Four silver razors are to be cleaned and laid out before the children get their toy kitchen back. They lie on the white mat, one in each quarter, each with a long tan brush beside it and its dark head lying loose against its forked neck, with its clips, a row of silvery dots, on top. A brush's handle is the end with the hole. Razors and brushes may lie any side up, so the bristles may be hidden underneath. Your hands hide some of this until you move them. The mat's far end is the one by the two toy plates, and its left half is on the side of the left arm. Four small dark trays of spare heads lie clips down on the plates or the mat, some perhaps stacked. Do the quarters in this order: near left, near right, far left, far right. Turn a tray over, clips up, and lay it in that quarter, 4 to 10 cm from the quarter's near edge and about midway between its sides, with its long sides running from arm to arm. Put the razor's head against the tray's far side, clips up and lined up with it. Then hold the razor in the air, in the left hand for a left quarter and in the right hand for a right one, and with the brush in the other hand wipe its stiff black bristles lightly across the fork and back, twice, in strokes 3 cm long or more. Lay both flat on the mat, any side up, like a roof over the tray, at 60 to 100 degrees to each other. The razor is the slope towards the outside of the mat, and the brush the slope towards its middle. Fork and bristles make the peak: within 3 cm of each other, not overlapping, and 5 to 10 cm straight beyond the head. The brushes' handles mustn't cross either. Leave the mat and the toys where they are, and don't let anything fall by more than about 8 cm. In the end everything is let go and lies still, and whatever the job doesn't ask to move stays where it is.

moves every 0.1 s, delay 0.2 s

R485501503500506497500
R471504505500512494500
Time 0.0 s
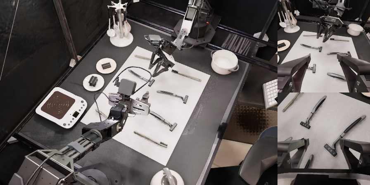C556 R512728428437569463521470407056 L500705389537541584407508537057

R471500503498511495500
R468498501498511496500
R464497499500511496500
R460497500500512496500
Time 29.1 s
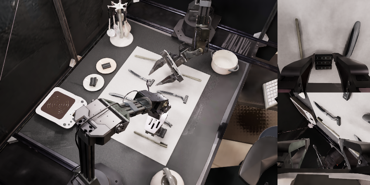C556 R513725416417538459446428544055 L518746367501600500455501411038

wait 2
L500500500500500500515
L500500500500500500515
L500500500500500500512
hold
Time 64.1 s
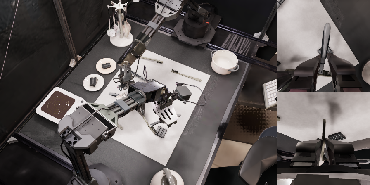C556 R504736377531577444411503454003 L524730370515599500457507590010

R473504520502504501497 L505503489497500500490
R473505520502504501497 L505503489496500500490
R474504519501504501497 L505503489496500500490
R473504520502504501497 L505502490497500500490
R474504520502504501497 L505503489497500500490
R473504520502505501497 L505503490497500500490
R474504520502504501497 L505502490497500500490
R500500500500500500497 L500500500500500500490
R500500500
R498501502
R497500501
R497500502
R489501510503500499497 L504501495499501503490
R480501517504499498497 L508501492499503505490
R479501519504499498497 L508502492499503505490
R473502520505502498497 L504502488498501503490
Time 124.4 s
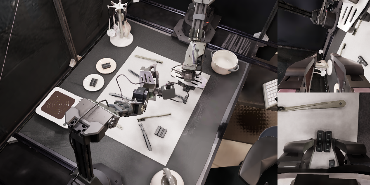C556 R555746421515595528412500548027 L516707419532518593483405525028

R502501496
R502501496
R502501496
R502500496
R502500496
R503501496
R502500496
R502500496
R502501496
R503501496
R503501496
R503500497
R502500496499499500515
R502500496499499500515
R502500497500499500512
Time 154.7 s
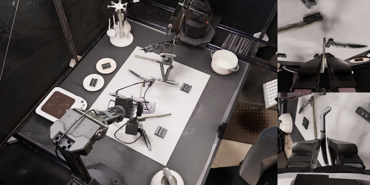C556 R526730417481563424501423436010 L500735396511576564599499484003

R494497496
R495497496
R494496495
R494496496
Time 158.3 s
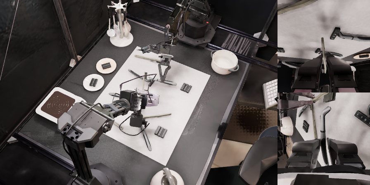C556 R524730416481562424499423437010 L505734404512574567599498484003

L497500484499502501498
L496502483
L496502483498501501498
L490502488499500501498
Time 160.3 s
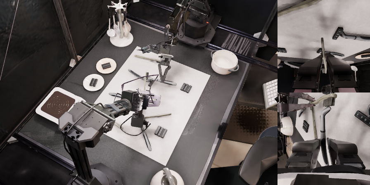C556 R524730416481562424499423437010 L505733406512573567599498484003

L491496498500498499498
L501498496500501500498
L507501497
L511501499500503500498
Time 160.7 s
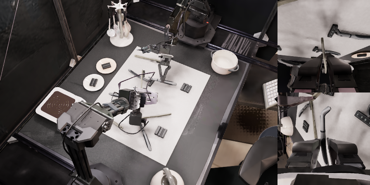C556 R524730416481562424499423437010 L502733406510573567599498487003

L514500499501504500498
L509499494500503500498
L503499490
L498501485499502500498
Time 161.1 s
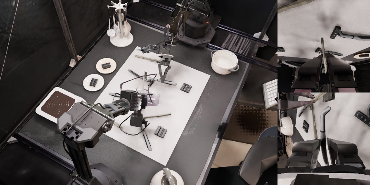C556 R524730416481562424499423437010 L505733405512573567599498484003

L496501484499502501498
L496502484
L497502484499501501498
L493502486
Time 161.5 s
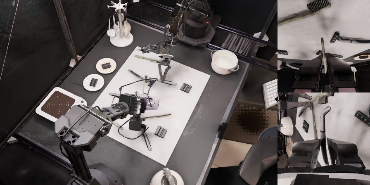C556 R524730416481562424499423437010 L504734399513574566598499482003

L490501489499499500498
L489500491
L491500494499498500498
L491500496
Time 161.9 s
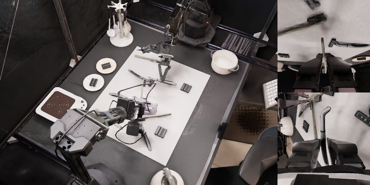C556 R524730416481562424499423437010 L501735395512575565598500482003

L491500496
L492500497
L495502501
L499503505499499500498
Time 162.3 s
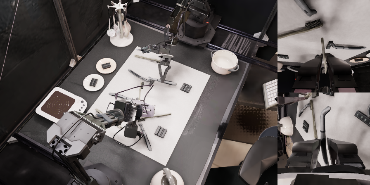C556 R524730416481562424499423437010 L499735393511576564598500483003

L499503505
L500502504
L501499505
L501498505
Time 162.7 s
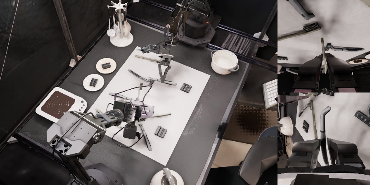C556 R524730416481562424499423437010 L498737392511577563599500483003

L501498505
L501498505
L500499505
L500500503
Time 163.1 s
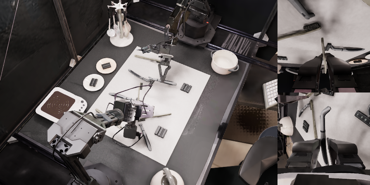C556 R524730416481562424499423437010 L499736393511577563599500483003

hold
hold
hold
hold
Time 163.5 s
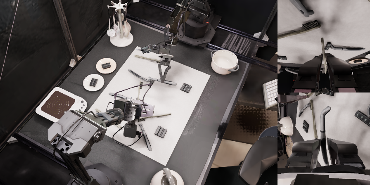C556 R524730416481562424499423437010 L499736394511576564599500483003

L507498508
L514496516502500499498
L515496513502501499498
L513498507
L514499501501503500498
L514499498501504500498
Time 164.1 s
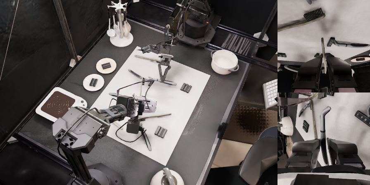C556 R524730416481562424499423437010 L502735398511575565599499484003

L511498504501502499498
L507496510
L506495515502499499498
L506493518503499499498
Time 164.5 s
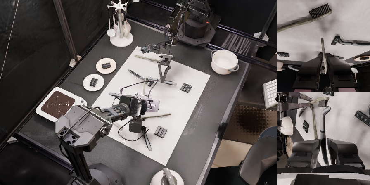C556 R524730416481562424499423437010 L505735400513575565598499482003

L506493519503499498498
L506492520503498498498
L498493514502497498498
L489493508501496499498
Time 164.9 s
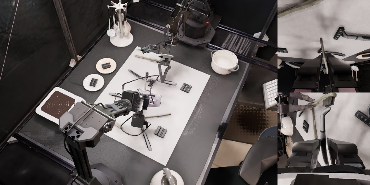C556 R524730416481562424499423437010 L507733406513573567599498483003

L489497497500498500498
L492499489
L500501488499502501498
L507503491499503501498
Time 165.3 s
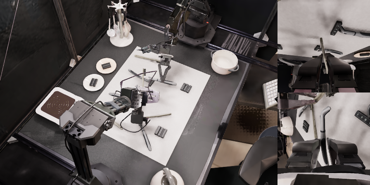C556 R524730416481562424499423437010 L504733407511572568599497486003

L511501494500503500498
L513501495500504500498
L508500490499503501498
L503500484499503501498
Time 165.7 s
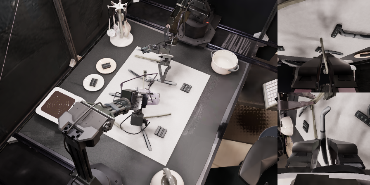C556 R524730416481562424499423437010 L505733406512573567599498484003

L500500479499503501498
L499503476498503501498
L498504476498503501498
L497504475498503501498
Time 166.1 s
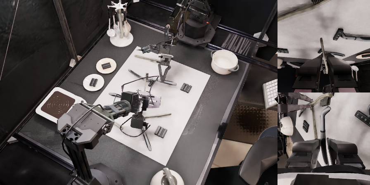C556 R524730416481562424499423437010 L506734401513574566598499482003

L491502482498500501498
L484503488498497501498
L489502500
L495501509500498500498
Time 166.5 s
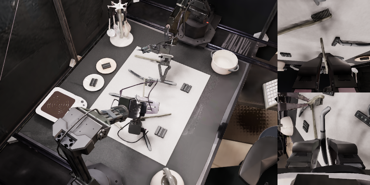C556 R524730416481562424499423437010 L504735396513575564598499481003

L503500508
L510499504501502500498
L511499499
L513499497501504500498
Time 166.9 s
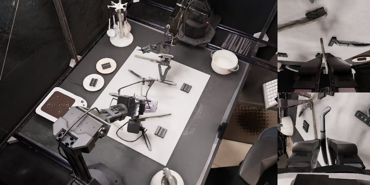C556 R524730416481562424499423437010 L503735398512575565599499483003

L511498503501502499498
L508496511502500499498
L505496515
L504495517502499499498
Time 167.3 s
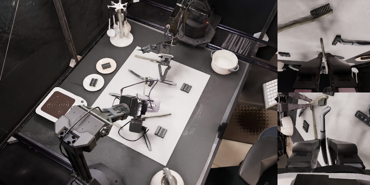C556 R524730416481562424499423437010 L506735400513575565598499481003

L505492520503498498498
L506492520503498498498
L496493514502497499498
L488493508501496499498
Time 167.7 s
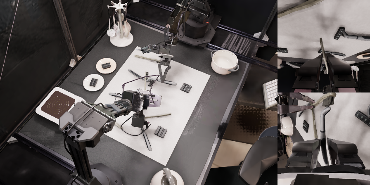C556 R524730416481562424499423437010 L507733406513573567599498483003

L487498497
L491499489500500500498
L501502488
L508502491499503501498
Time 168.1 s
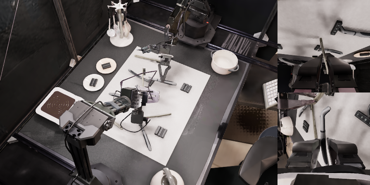C556 R524730416481562424499423437010 L504733407511572568599498486003

L512501494499504501498
L514500496500504500498
L509499491
L504499484499503500498
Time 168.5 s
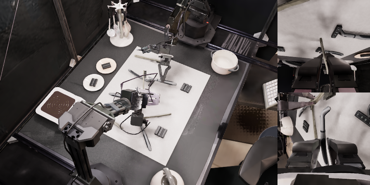C556 R524730416481562424499423437010 L506734406512573567599498484003

L501501478498504501498
L499503477498503501498
L498504476498503502498
L498505475498503502498
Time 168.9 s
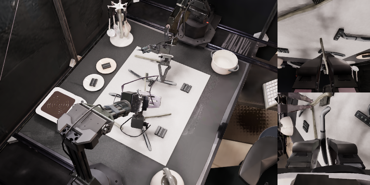C556 R524730416481562424499423437010 L506734401514574566598498481003

L493503480
L489503484499500501498
L488502487
L489501489499499501498
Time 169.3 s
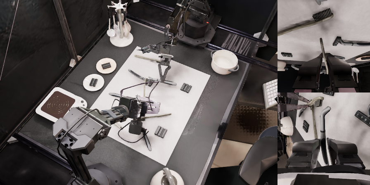C556 R524730416481562424499423437010 L504735396514575565598499480003

L489502491
L489502492499498501498
L490502493
L495504496
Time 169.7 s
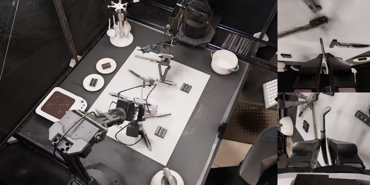C556 R524730416481562424499423437010 L502735394513575564598500481003

L498505499498499501498
L498505498
L499503499
hold
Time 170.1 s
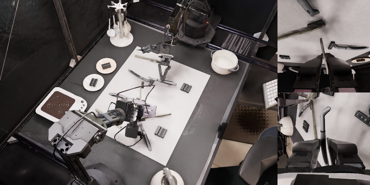C556 R524730416481562424499423437010 L501736393512577563598500481003

hold
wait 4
R505500508505504502491 L493501494499496500498
R508500516509509504491 L488502487498492500498
R518497519512506507491 L504504482496490502498
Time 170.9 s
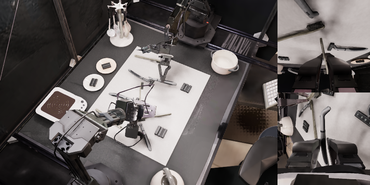C556 R523730417478563425498423436010 L500737393510577563599500483003

R525497520514501507491 L522507479493490504498
R519498515511499505491 L527506483494494504498
R516500513511498504491 L531504486494493503498
R517503513513496504491 L533503489493491503498
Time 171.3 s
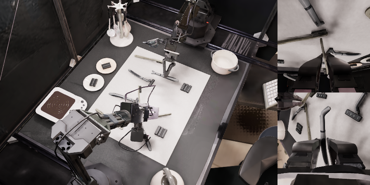C556 R529727422469570436502433426010 L504738387500581559600504495003

R518504511512496503491 L536502488492493503498
R518505510512497500491 L538501488491493502498
R517504510512496500491 L540500490490492501498
R517505510513496499491 L542499491489491500498
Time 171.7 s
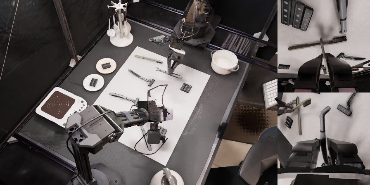C556 R534729427468578446508445417010 L515739384492586550600507504003

R517504508513496498491 L543498496490494498498
R517504508513496497491 L543496501492497497498
R516504507513495496491 L543495505494499496498
R512504504510496497491 L532495503496499497498
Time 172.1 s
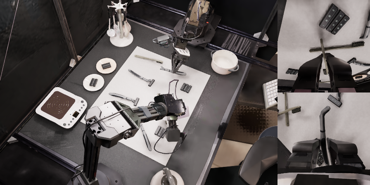C556 R539731431472586458512460409010 L529740384489592539599507512003

R513507504511495496491 L518496500
R515510505514493494491 L508496498
R515512506516493492491 L505496499
R514513506516494491491 L504496499
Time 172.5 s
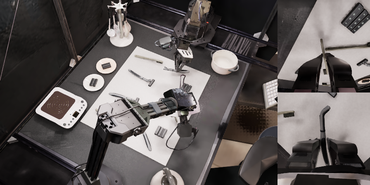C556 R543733434479593470516473405010 L536739385490593535599506513003

R512513504514495491491 L503497498
R510514502513496491491 L504496498
R506514501511496493491 L503496499
R502512500508497495491 L502496499
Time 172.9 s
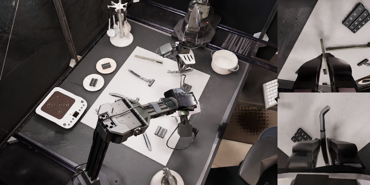C556 R548738436492599486523488403010 L537739385490593535599506513003

R500512500506498497491 L501497500
R499511499504499498491 L501497500
R498508499503500498491 L501497500
R498507499503500499491 L501498500
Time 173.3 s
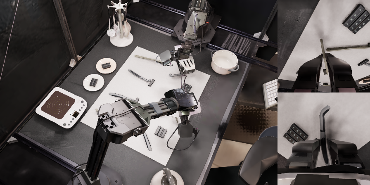C556 R549742436497600494526495404010 L537739384490593535599506512003

R498507500503501499491
R498508500
R498508499502501500491
R498506499
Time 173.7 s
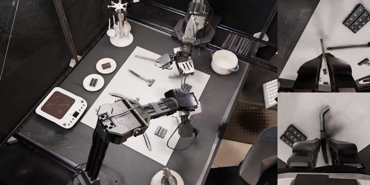C556 R549745436499600498526498404010 L537739384490593535599506512003

R498503499
R498501499
R498500499
R498499500
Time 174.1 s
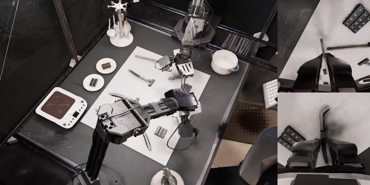C556 R549746436499600499527499404010 L537739384490593535599506512003

hold
R498499499
hold
hold
hold
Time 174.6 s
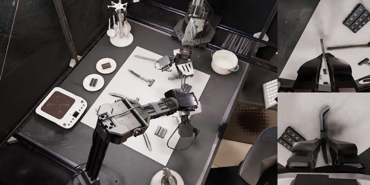C556 R549746435499600499526499403010 L537739384491593535599506512003

hold
hold
R500500501501500500514
R500500501501500500513
R501501500500500499509
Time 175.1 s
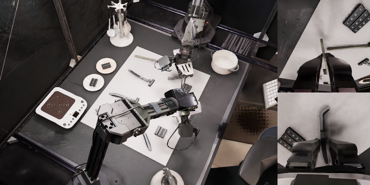C556 R549746436498600499526500403012 L537739384491593535599506512003

hold
hold
hold
R499491503498501501500 L497500514501498499498
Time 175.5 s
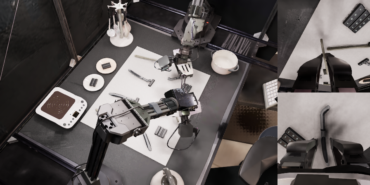C556 R549746436499600499525500403021 L537739384491593535599506512003

R498481508496503501500 L496500528502495498498
R485477510497504501500 L496502539502493497498
R473479513499506500500 L494505545502491497498
R468483514501506500500 L496506542502492498498
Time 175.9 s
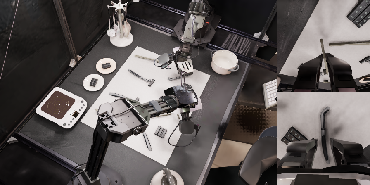C556 R547741436498600496523496403021 L538737391492593537599502516003

R465484510501504499500 L499507537502494498498
R463486509502503499500 L501507534502494498498
R461489509503503499500 L500508534502494498498
R461492509503502498500 L500511523500496499498
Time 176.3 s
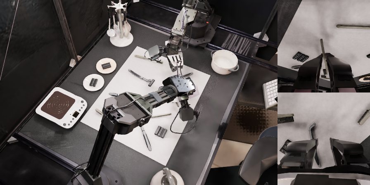C556 R535736441499600498518498402021 L538738404492592539597498524003

R461495509503501497500 L498513514
R460495508502500497500 L499515507499499501498
R474497505 L499512505
R474497505501500498500 L499511504499499501498
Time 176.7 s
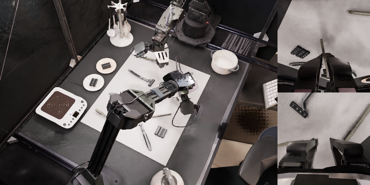C556 R521734444502600502517501401021 L539741410492592539596497527003

R469498505501498497500 L498513503498499502498
R462497508502498497500 L498515502498499502498
R459497511502499497500 L497511502
R460497509502498496500 L497507502
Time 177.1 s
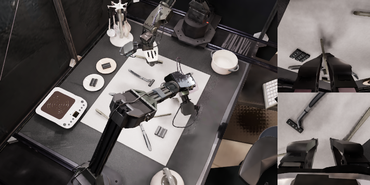C556 R510734446505600503518502402021 L539744411490592538596499527003

R459497509502498496500 L498505501
R459497508501498497500 L498504501
R459496506501498498500 L497504502
R459496506501498498500 L497504502
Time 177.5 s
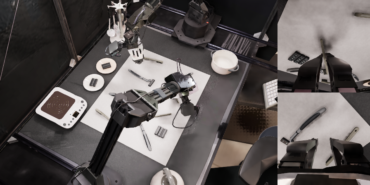C556 R496734449510599506521504402021 L539745411490592538596499527003

R459499506500497498513 L497503502
R458502506499497498513 L497502501
R460502506499497499507
R461503505498496499506
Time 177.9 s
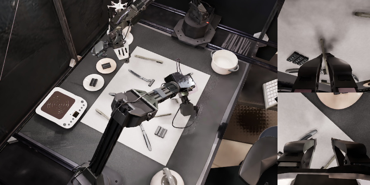C556 R481735452514599507525504403033 L539745411490592538596500527003

R461504503498494499505
R468503502498495500500
R473504501498496500500
R476503499498496501500
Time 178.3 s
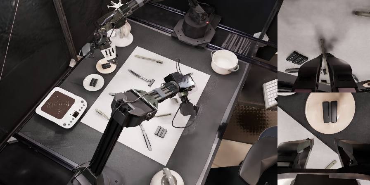C556 R468739454516598507531502405038 L538745411490592538596500528003

R482500498498497501500
R487502498
R490503498499498500500
R492503498
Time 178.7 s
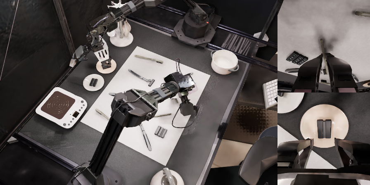C556 R462742454516598507534501406038 L538745411490592538596499528003

R495501498
R496500498
R497500498499499501500
R497500498
